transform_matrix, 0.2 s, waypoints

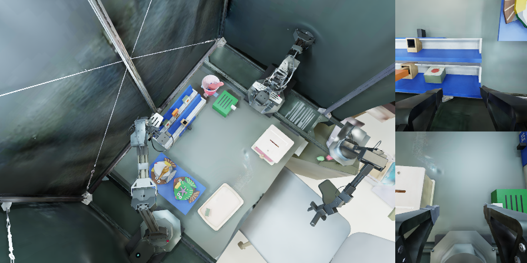R -5 -307 229, -1 57 -82, 100 0 -1, 61. L 327 86 174, -7 -13 -99, 0 99 -13, 56. Camera -40 195 1511, 14 -17 -97, -78 -62 -1
right matrix: 0.007 1.000 -0.009 -0.005 0.824 -0.001 0.567 -0.307 0.567 -0.012 -0.824 0.229; gripper: 0.061
left matrix: -0.998 -0.005 -0.067 0.327 0.004 0.991 -0.133 0.086 0.067 -0.133 -0.989 0.174; gripper: 0.056

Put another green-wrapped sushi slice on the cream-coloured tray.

right matrix: 0.007 1.000 -0.009 -0.005 0.824 0.000 0.567 -0.307 0.567 -0.012 -0.824 0.229
left matrix: -0.997 -0.001 -0.083 0.325 0.010 0.992 -0.126 0.086 0.083 -0.127 -0.988 0.169; gripper: 0.057
